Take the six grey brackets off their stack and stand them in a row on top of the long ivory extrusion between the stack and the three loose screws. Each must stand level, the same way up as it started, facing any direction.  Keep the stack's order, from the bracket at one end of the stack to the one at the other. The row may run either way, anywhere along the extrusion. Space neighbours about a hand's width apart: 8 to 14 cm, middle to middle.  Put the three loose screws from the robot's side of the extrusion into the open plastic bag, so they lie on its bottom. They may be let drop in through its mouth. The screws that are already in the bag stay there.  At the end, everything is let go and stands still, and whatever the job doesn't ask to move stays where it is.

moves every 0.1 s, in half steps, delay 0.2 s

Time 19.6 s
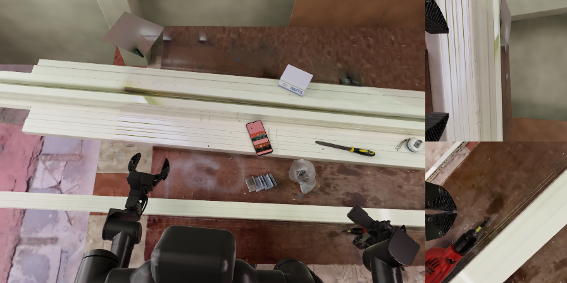C568 R639803271500600499573501569003e607713199 L441793357520526595598499480105e420753214

R424458618502500501500
R422460618
R424462618
R424470618501500498500
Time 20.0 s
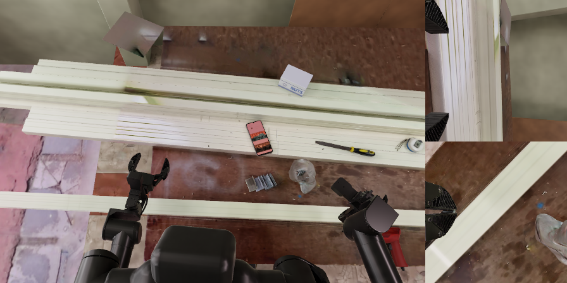C568 R624794293499600499574501568003e614713216 L441793357520526595598499480105e420753214

R424478620
R429488620
R427496621502500499500
R435504604
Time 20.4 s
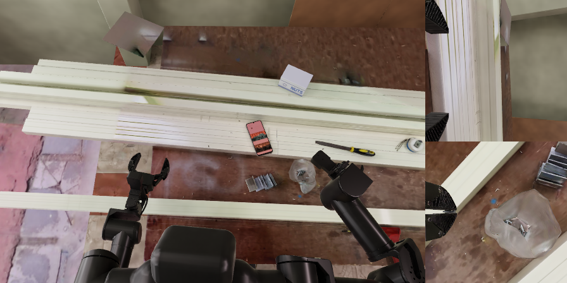C568 R609790315500600499574501567003e616713241 L441793357520526595598499480105e420753214

R446508585
R466508552
R478504533
R493502514
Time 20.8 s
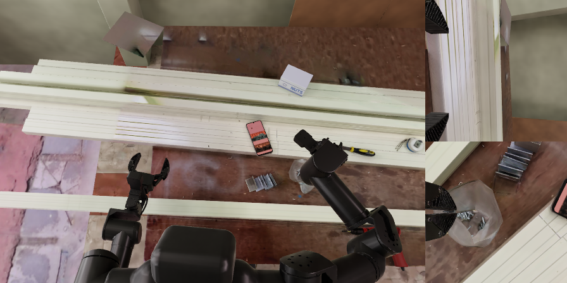C568 R597791334500600500574500567003e609718260 L441793357520526595598499480105e420753214

R497500505
hold
hold
R500500500500502500540
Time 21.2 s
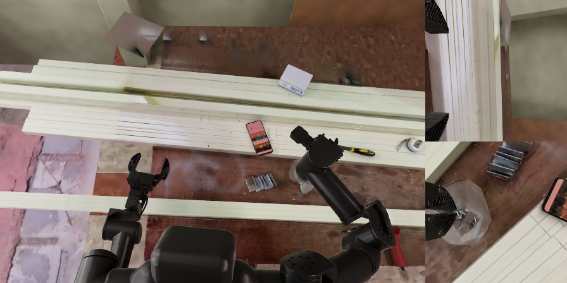C568 R595792337500600500574500567003e607719264 L441793357520526595598499480105e420753214

R500500500500502500540
R500498500500500500540
R500496500500500500540
R485496500500500500528
